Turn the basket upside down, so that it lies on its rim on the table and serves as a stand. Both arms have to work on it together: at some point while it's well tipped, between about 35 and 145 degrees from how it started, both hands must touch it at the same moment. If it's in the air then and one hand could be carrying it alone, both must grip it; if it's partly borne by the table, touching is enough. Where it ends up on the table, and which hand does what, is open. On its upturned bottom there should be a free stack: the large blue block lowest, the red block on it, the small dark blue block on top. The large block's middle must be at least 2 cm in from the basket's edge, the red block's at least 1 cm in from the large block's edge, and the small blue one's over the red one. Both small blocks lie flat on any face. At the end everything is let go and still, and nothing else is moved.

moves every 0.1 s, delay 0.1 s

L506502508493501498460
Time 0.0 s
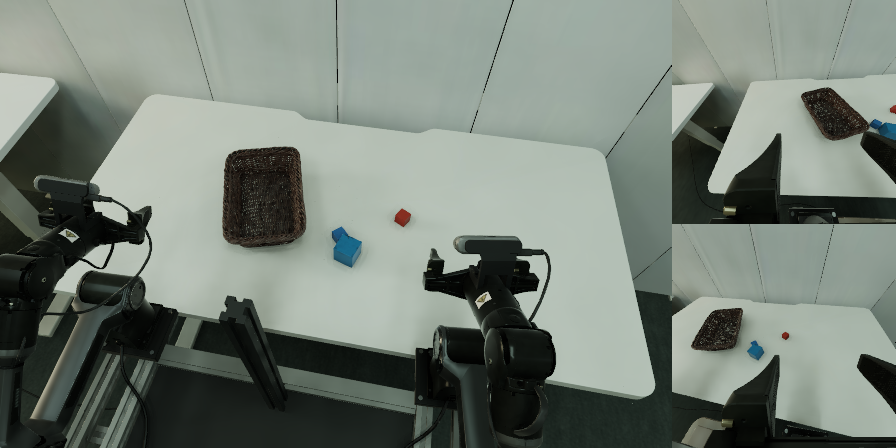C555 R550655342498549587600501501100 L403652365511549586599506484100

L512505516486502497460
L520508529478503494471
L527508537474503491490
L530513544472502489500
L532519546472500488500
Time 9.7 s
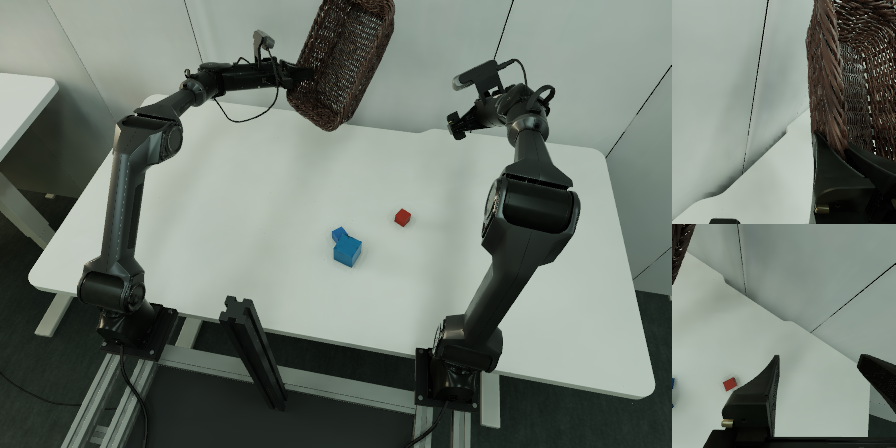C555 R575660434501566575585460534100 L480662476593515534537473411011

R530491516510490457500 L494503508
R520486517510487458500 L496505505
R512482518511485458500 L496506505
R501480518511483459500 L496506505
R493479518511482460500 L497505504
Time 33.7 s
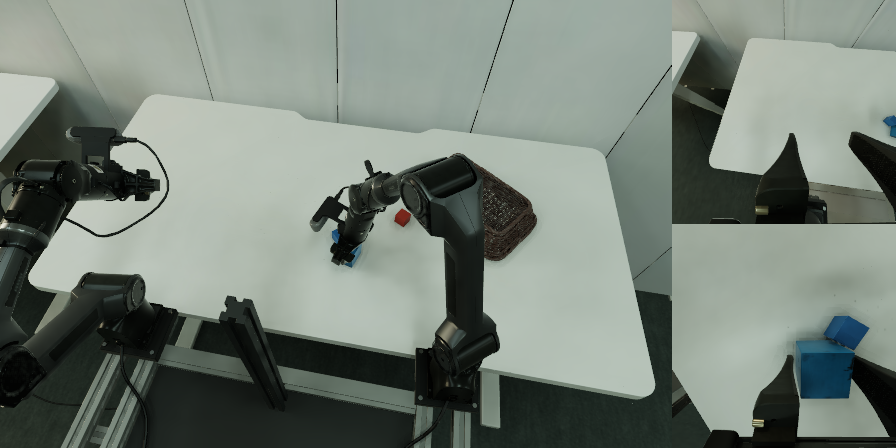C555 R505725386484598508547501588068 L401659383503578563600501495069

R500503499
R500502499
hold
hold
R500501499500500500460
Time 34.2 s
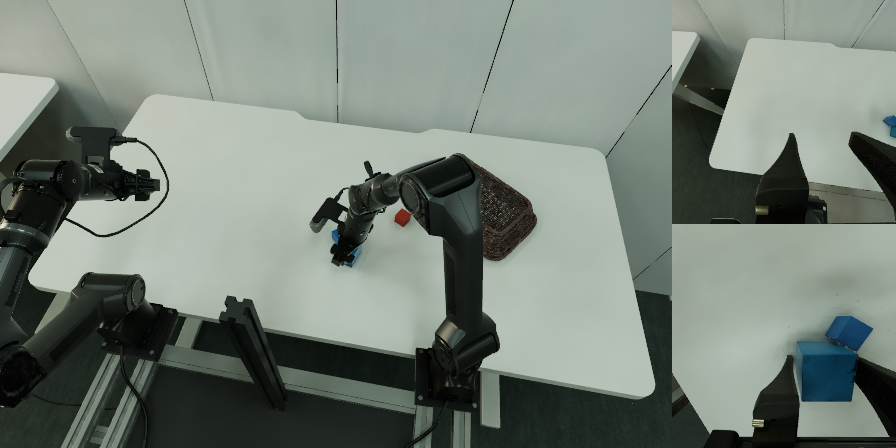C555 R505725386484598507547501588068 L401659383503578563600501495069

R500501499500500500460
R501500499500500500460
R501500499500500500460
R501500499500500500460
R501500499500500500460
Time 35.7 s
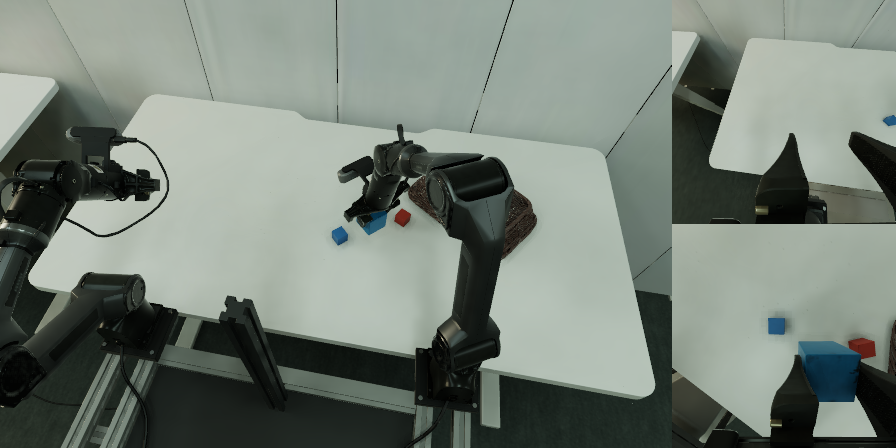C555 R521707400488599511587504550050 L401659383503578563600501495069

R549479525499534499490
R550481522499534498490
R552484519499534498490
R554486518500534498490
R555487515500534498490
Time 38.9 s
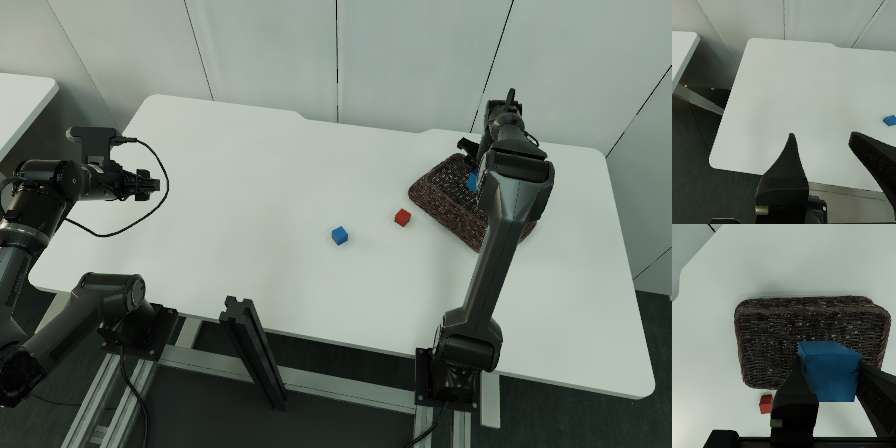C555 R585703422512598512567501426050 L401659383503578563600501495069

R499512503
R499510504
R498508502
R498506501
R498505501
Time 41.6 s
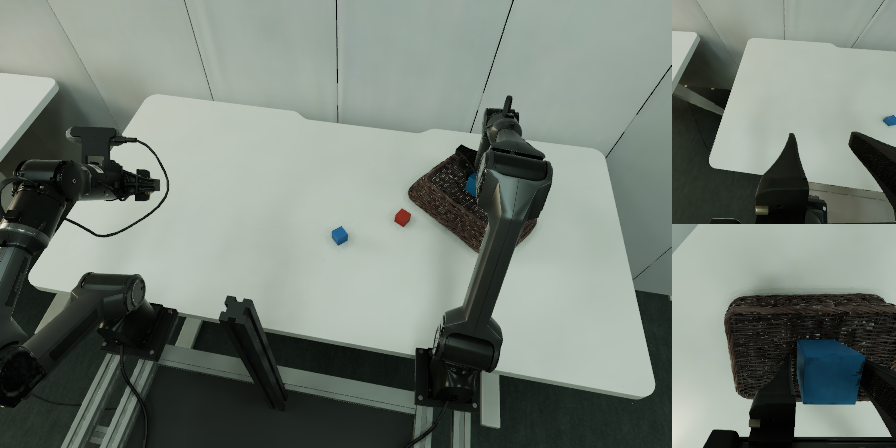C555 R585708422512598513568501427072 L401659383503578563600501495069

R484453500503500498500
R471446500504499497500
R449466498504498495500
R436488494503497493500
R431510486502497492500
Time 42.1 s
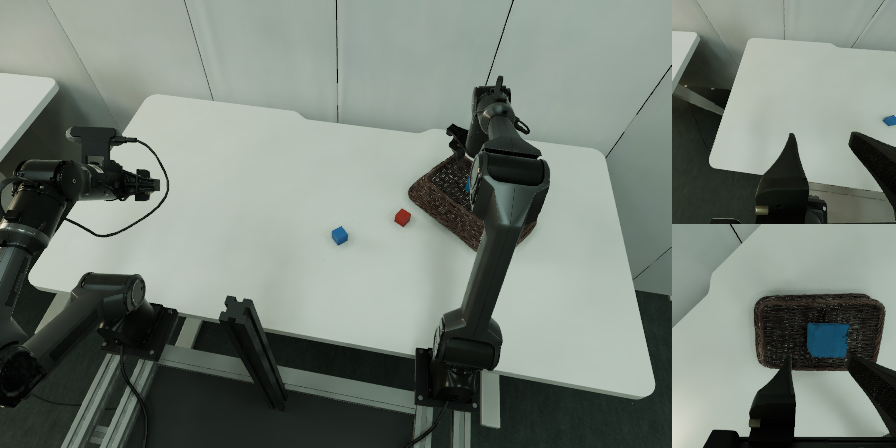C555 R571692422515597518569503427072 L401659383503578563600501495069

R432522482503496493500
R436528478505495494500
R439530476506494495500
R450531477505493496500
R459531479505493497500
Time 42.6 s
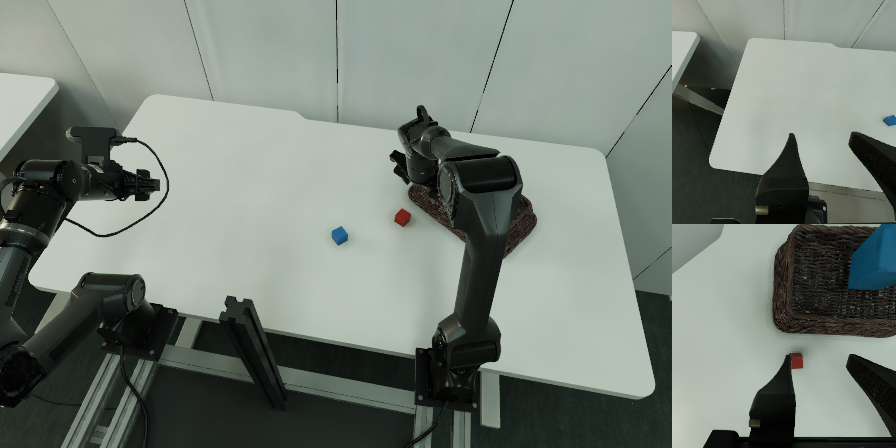C555 R543704412521595523574500432072 L401659383503578563600501495069

R475527487503495498500
R486524493502496499500
R495516497501497499500
R500510498
R501505498
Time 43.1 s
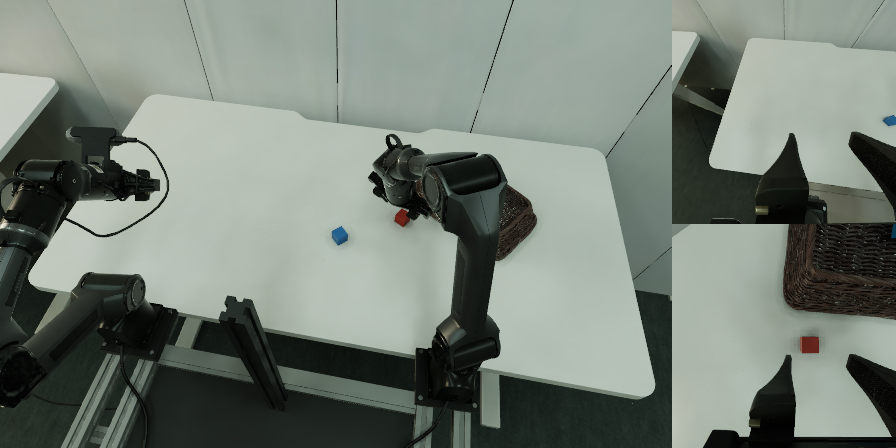C555 R536712409520594527576503435072 L401659383503578563600501495069

R501503498
R501503497
R501503497
R501503498
R501502498
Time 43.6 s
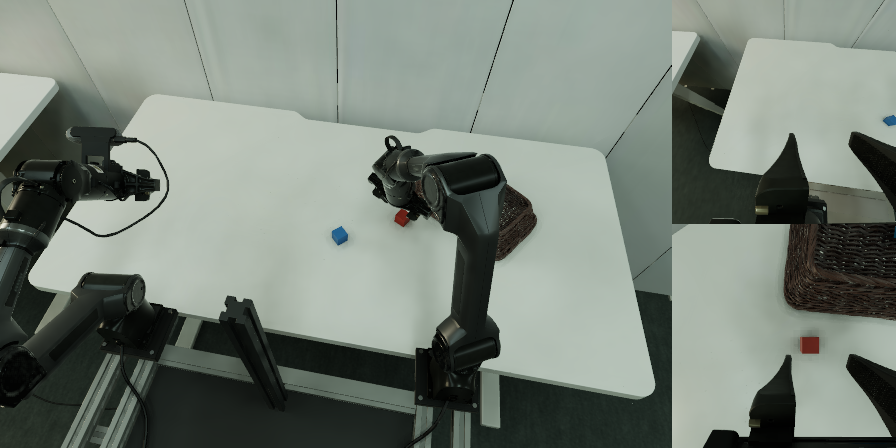C555 R537712408521594527577502436072 L401659383503578563600501495069

hold
hold
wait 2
R502512503500501500493
R505523506500501500493
R507533509
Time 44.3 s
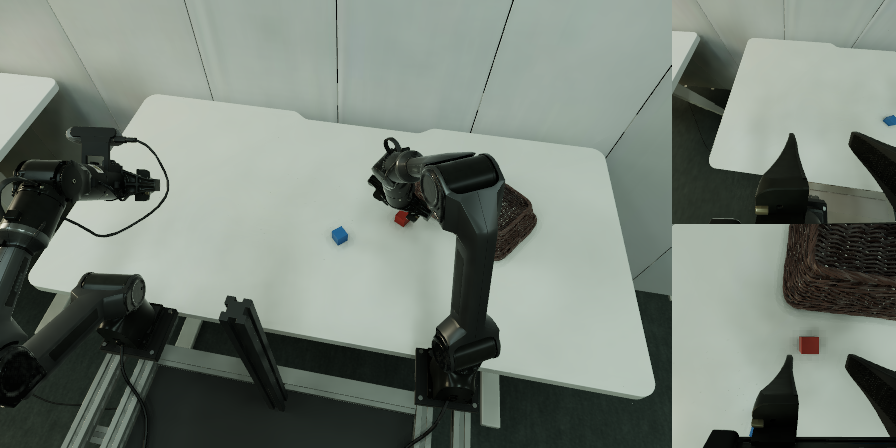C555 R537716408521594527577501437066 L401659383503578563600501495069

R509536511
R509528510
R507519509501502500500
R504508508
R503502507
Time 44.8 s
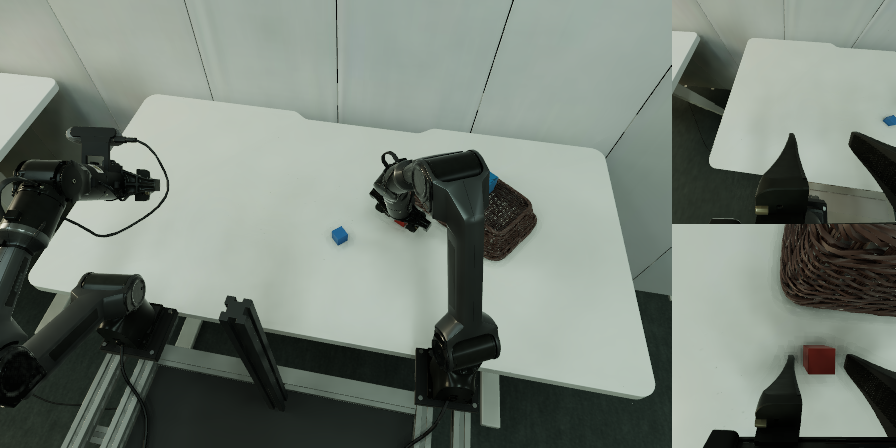C555 R539727410522594525577499437065 L401659383503578563600501495069

R502498507
R502497507
R502497506
R502497506
R502498505
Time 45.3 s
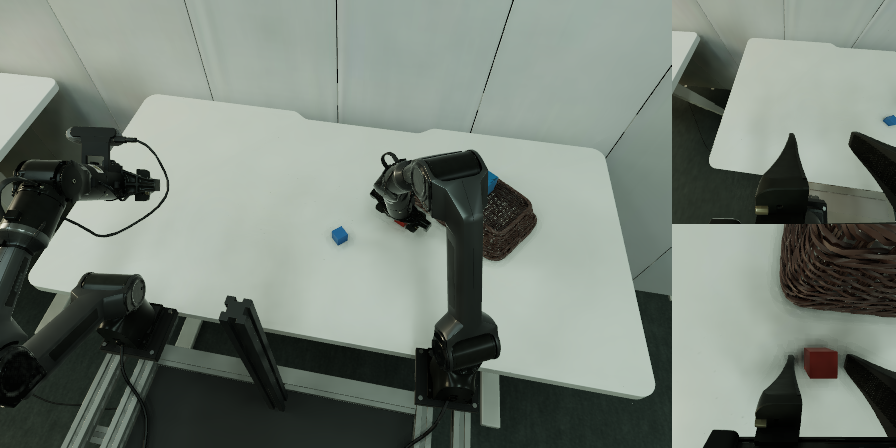C555 R539728411522594526577500436065 L401659383503578563600501495069

R501499503
hold
hold
hold
R500500500500500500460
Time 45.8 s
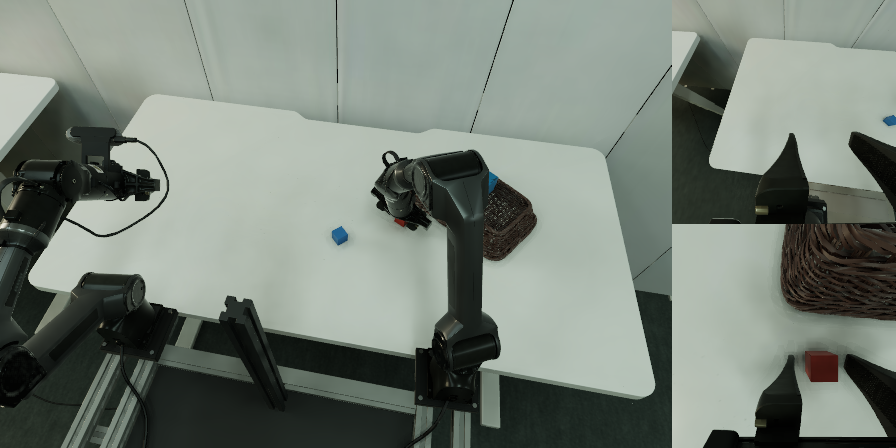C555 R540727411522594526576500435065 L401659383503578563600501495069

R500500500500500500460
R500500500500500500460
R500500500500500500469
R500500500500500500472
R500500500500500500472
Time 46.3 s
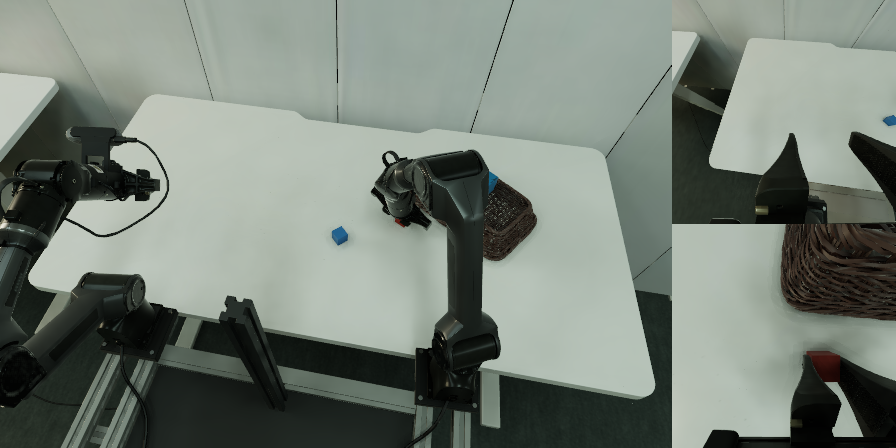C555 R540727411522594527576500435028 L401659383503578563600501495069

R500500500500500500472
R500487500
R501473500
R511456504501501500490
R522444506501503499490
R534443507500505499490
R541445506499505499490
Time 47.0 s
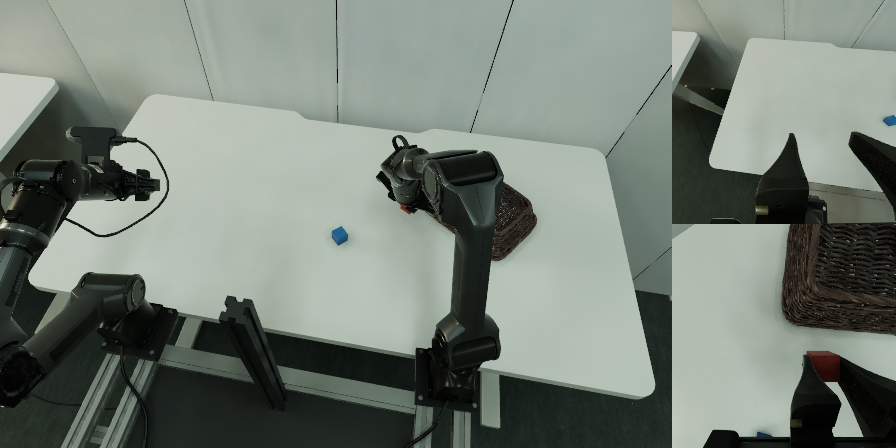C555 R545712415523593529575502434029 L401659383503578563600501495069

R546450503498505500490
R549453501498504500490
R551457499498504501490
R553460498498503501490
R549469497498503501490
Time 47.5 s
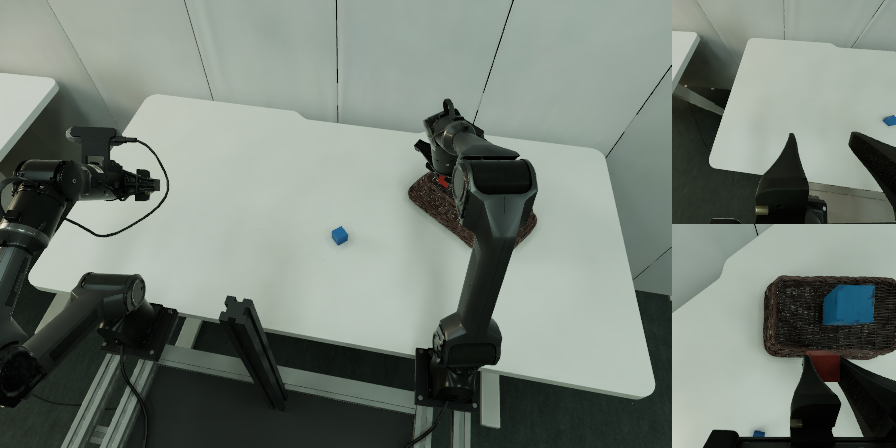C555 R567693419525593526570501428029 L401659383503578563600501495069

R545476496
R531490497
R520500500
R508503500
R501503501
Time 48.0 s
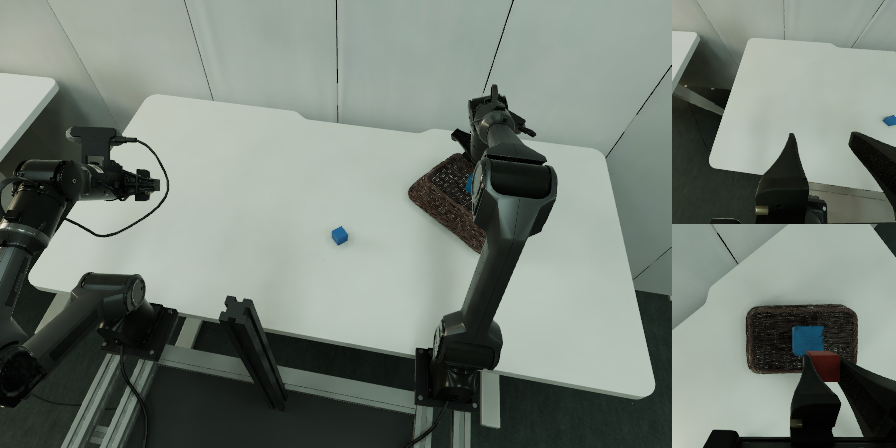C555 R581689418526594524568500426029 L401659383503578563600501495069

R497501502
R497500502
R497500501
R497500501
R498500501
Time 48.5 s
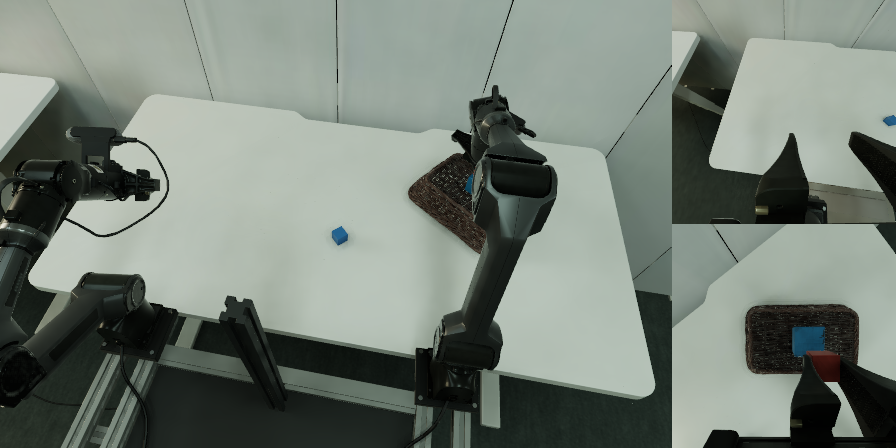C555 R581690418525594524568500427029 L401659383503578563600501495069

hold
hold
hold
hold
R507502506
R514505512
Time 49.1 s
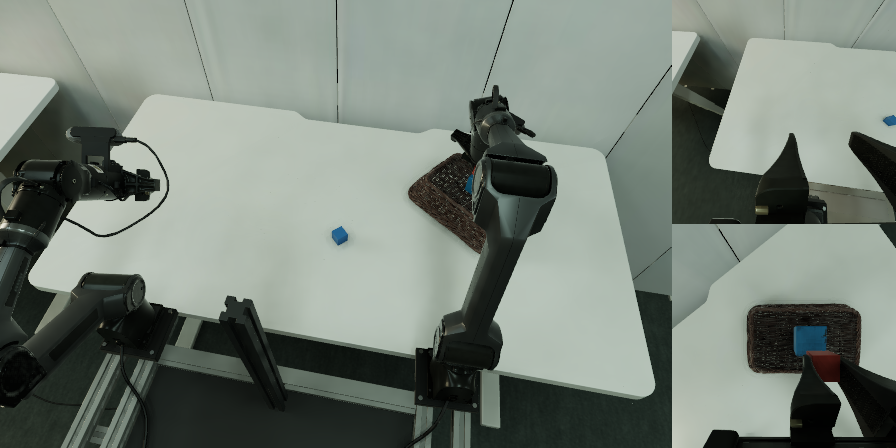C555 R581690419524594524569501427029 L401659383503578563600501495069

R515509513
R512511511
R506512507
R503511504
R501509502
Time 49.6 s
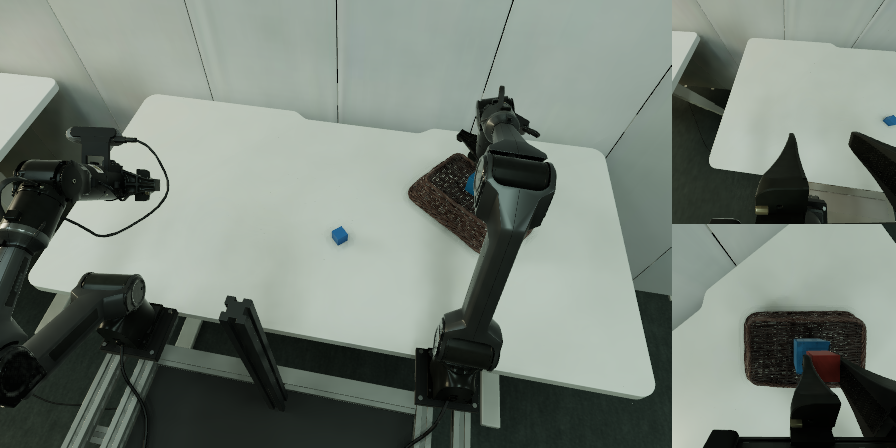C555 R585694422524594524569501427029 L401659383503578563600501495069

R500508501
R500507499
R500506497
R500505497
R500504497
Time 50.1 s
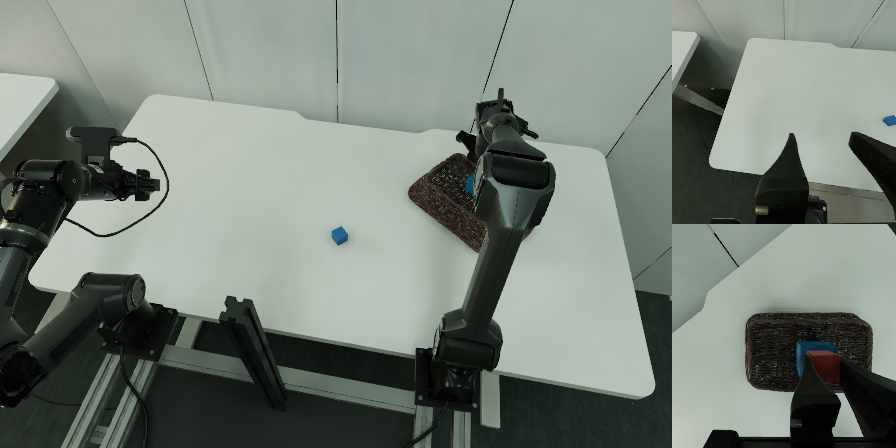C555 R585695423524594525569502428029 L401659383503578563600501495069

R500504497
R500503497
R500503497
R500502498
hold
hold
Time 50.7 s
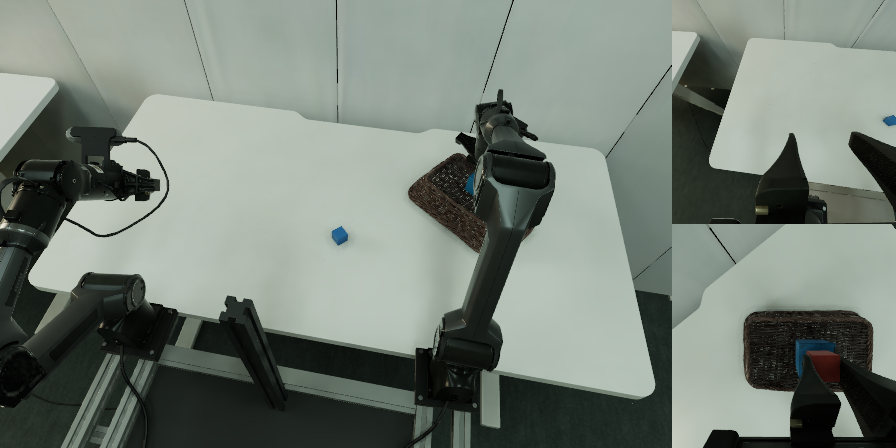C555 R585696423524594524569501427029 L401659383503578563600501495069

hold
hold
hold
R500500500500501500537
R500500500500501500537
R500500500500500500529
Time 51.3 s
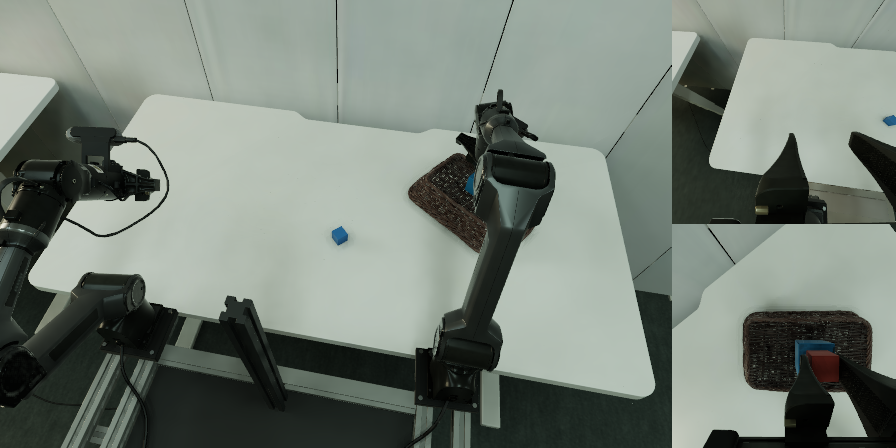C555 R586696423524594524568501427055 L401659383503578563600501495069

R500500500500500500510
hold
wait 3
R498486498
R496472496
R477464495500493501500
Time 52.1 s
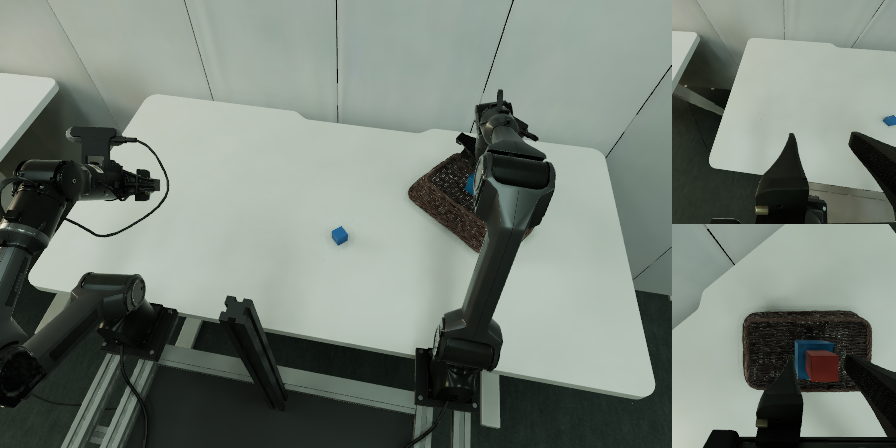C555 R586695422525594524568501427064 L401659383503578563600501495069

R458460497500485501500
R438475499500475502500
R428490500499470502500
R424505495498468502500
R424511493499467502500
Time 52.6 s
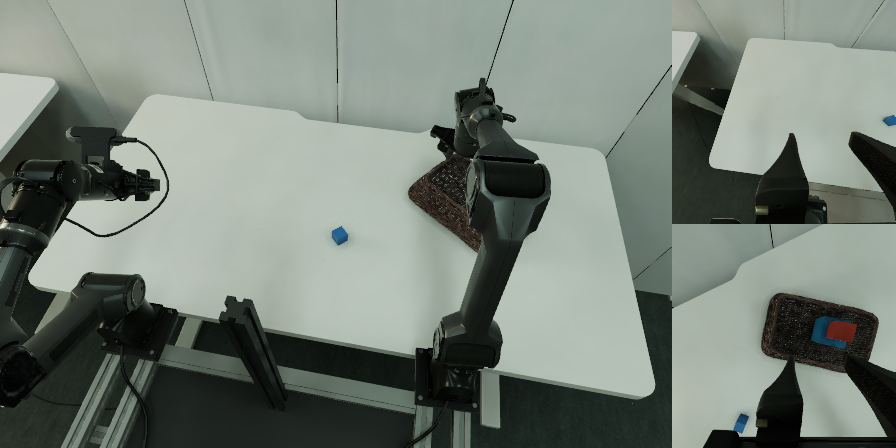C555 R567686421517594528585500448064 L401659383503578563600501495069

R426513490501467502500
R427514487501467502500
R428515483502468502500
R429516480502468502500
R432518475502468502500
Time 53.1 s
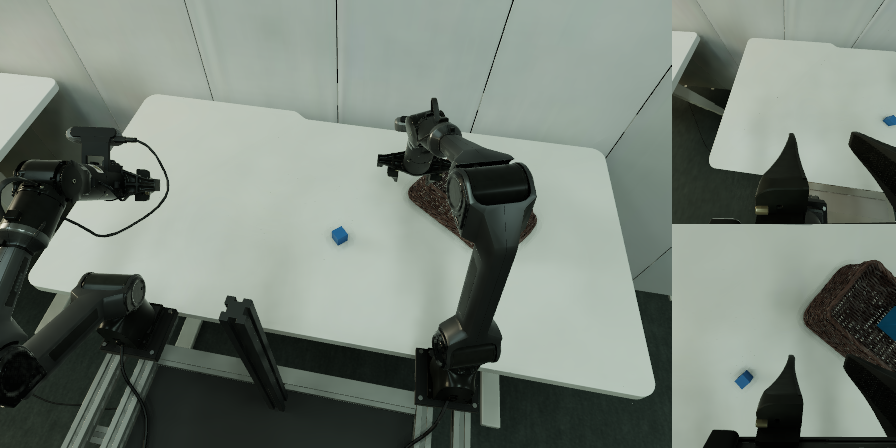C555 R535695413501595531600500497064 L401659383503578563600501495069

R434519472502468502500
R437521468503469502500
R439523466503469502500
R448523468504473502500
R455523472503476502500
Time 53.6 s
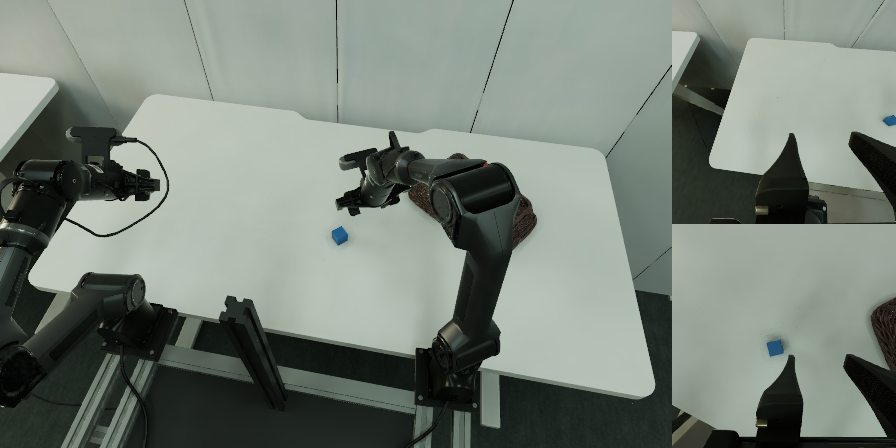C555 R513705400487595529593501537064 L401659383503578563600501495069

R468522481502484501500
R478520489501489501500
R488512495501495501500
R494505498
R496501499
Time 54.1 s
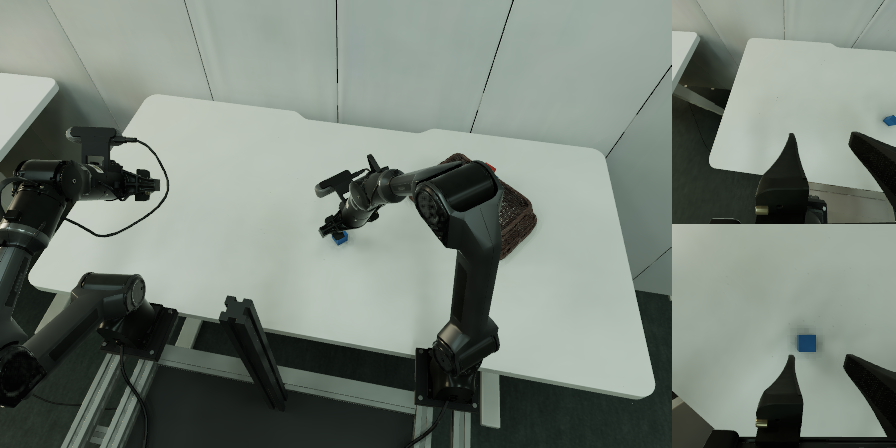C555 R503712394481594528583500555064 L401659383503578563600501495069

R497501499
R497501499
R498501499
hold
hold
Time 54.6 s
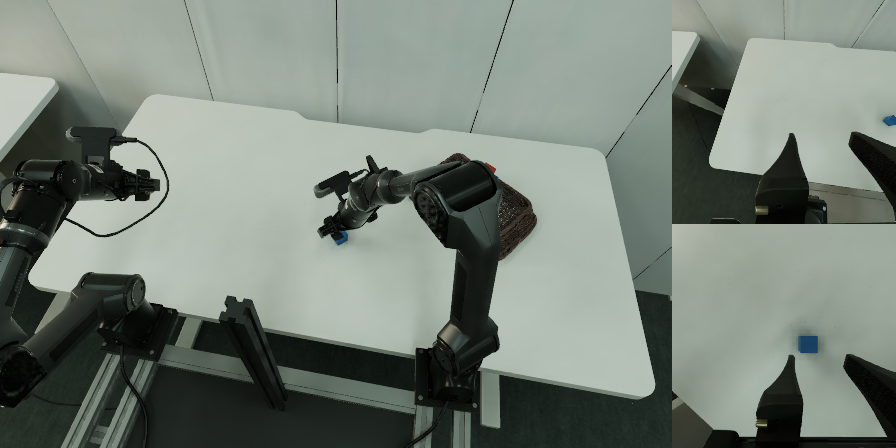C555 R503713394480594529583501555065 L401659383503578563600501495069

hold
hold
R498511503
R495523507
R493532511
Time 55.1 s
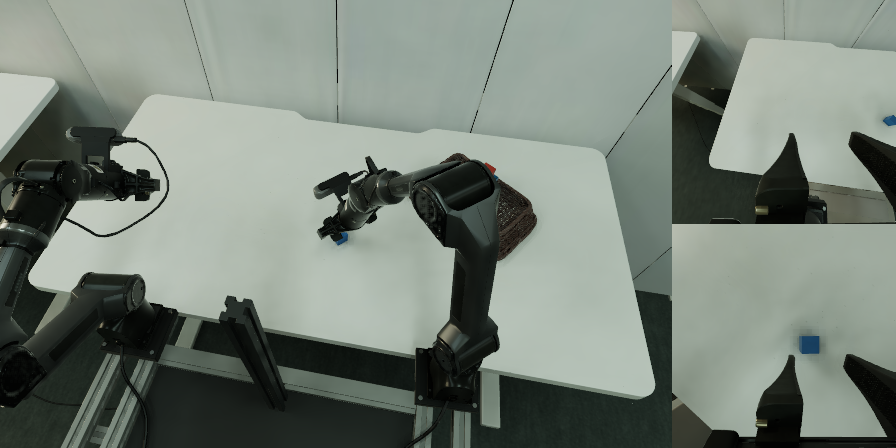C555 R502716394480594528583501555065 L401659383503578563600501495069

R492534514
R492524515
R494515514
R496505511
R497500509
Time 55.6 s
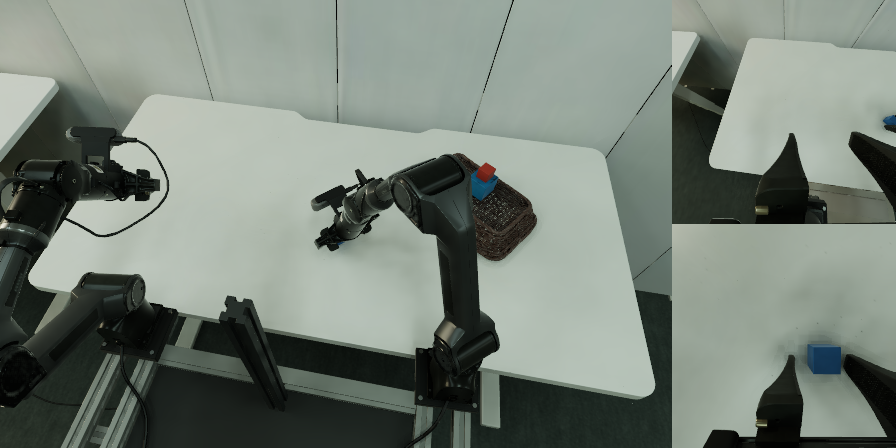C555 R500728396481594527583502555065 L401659383503578563600501495069

R498497508
R499496507
R499496507
R499496506
R499497505
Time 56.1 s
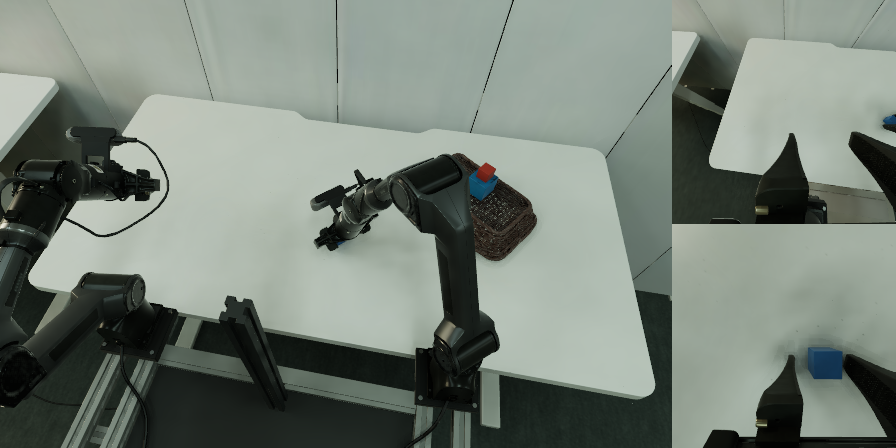C555 R500728397480594527583501555065 L401659383503578563600501495069

R500498504
R500499502
R500499501
hold
hold
